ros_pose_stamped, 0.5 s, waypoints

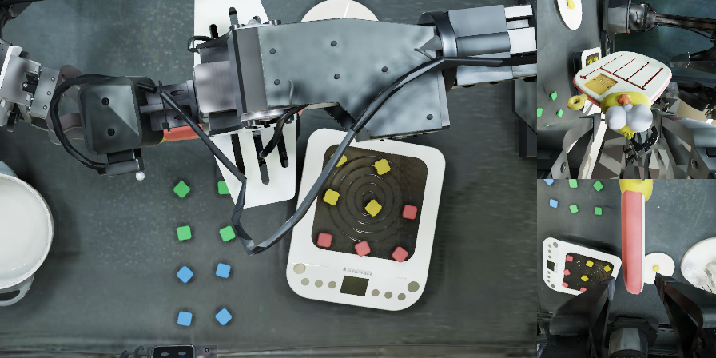R -60 -62 221, 0 -3 -100, 98 18 -1, 38. L -72 39 161, -24 -96 -10, 5 -12 99, 55. Camera -114 -1 884, 0 -11 -99, 0 -99 11
right_pose: {position: {x: -0.0602, y: -0.0619, z: 0.2211}, orientation: {x: 0.640, y: 0.768, z: -0.014, w: 0.009}}
right_gripper: {position: 0.0381}
left_pose: {position: {x: -0.0721, y: 0.0391, z: 0.1606}, orientation: {x: 0.739, y: -0.062, z: -0.110, w: 0.662}}
left_gripper: {position: 0.0555}

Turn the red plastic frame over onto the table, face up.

right_pose: {position: {x: -0.0463, y: -0.0854, z: 0.2577}, orientation: {x: 0.583, y: 0.812, z: -0.013, w: 0.000}}
right_gripper: {position: 0.0313}
left_pose: {position: {x: -0.0666, y: 0.0408, z: 0.1526}, orientation: {x: 0.742, y: -0.133, z: -0.035, w: 0.656}}
left_gripper: {position: 0.0144}
